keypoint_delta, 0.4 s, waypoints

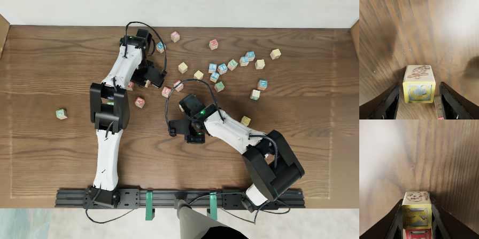R 48 882 211, -22 97 -2, 0 2 100, 30. L -142 885 447, -3 100 -1, -38 -2 -93, 49. Camera 909, 1 95 30, 100 -1 0

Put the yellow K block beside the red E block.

R500501500501500484502501513 L500500500512501528488499472
